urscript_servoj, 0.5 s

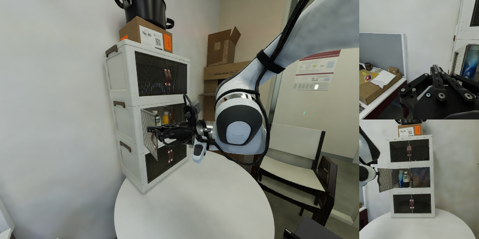R joints -10 -15 24 -151 146 126 28, 548 225 475, 77 64 -1, 64 -77 1, 0. Camera 164 339 612, 82 -51 -25, -53 -85 -1
servoj([-0.1720, -0.2605, 0.4126, -2.6282, 2.5509, 2.2001, 0.4812])
rq_move(255)

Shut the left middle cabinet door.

servoj([-0.2576, -0.1525, 0.3128, -2.5500, 2.3972, 2.1405, 0.5158])
